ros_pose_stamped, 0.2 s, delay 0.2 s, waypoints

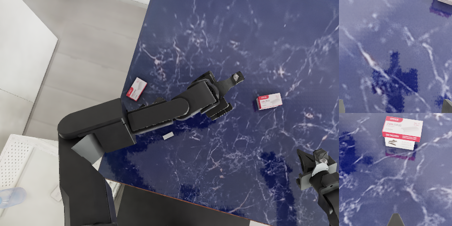R 328 -229 128, 62 44 -65, 58 -82 -1, 0. L 441 35 111, 28 -30 -91, -73 -69 0, 78. Camera 227 126 1111, 13 3 -99, 24 -97 0
right_pose: {position: {x: 0.3284, y: -0.2294, z: 0.1279}, orientation: {x: -0.866, y: -0.274, z: -0.398, w: 0.129}}
right_gripper: {position: 0.0000}
left_pose: {position: {x: 0.4408, y: 0.0352, z: 0.1112}, orientation: {x: 0.897, y: -0.387, z: 0.195, w: 0.086}}
left_gripper: {position: 0.0775}

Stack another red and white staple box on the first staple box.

right_pose: {position: {x: 0.3285, y: -0.2295, z: 0.1284}, orientation: {x: -0.865, y: -0.273, z: -0.400, w: 0.129}}
left_pose: {position: {x: 0.4290, y: 0.0808, z: 0.1209}, orientation: {x: 0.903, y: -0.366, z: 0.206, w: 0.087}}
left_gripper: {position: 0.0729}
